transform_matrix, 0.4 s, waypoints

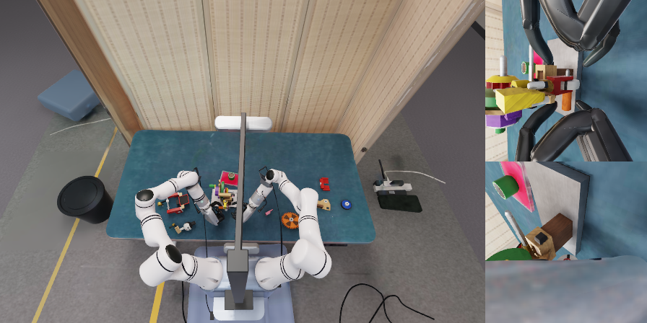R 340 33 86, 59 55 -59, -74 7 -67, 40, tips -26 92 126, -43 124 147, -35 73 84, -48 74 69, -61 80 56. L 340 94 86, 69 -20 -69, -71 -1 -70, 25, tips 27 92 114, 52 117 137, 44 73 82, 57 75 69, 70 80 55. Camera -156 -2 1303, 54 -1 -84, -1 -100 1
right matrix: 0.323 -0.740 0.590 0.340 -0.835 0.071 0.546 0.033 -0.446 -0.669 -0.594 0.086; gripper: 0.040; thumb: -0.026 0.092 0.126; index: -0.043 0.124 0.147; middle: -0.035 0.073 0.084; ring: -0.048 0.074 0.069; little: -0.061 0.080 0.056
left matrix: -0.129 -0.710 0.693 0.340 -0.980 -0.014 -0.196 0.094 0.149 -0.704 -0.694 0.086; gripper: 0.025; thumb: 0.027 0.092 0.114; index: 0.052 0.117 0.137; middle: 0.044 0.073 0.082; ring: 0.057 0.075 0.069; little: 0.070 0.080 0.055

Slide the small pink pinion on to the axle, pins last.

right matrix: 0.328 -0.729 0.600 0.336 -0.835 0.073 0.545 0.017 -0.441 -0.680 -0.585 0.089; gripper: 0.047
left matrix: -0.125 -0.708 0.695 0.332 -0.982 -0.012 -0.189 0.101 0.142 -0.706 -0.694 0.096; gripper: 0.031; thumb: 0.026 0.092 0.113
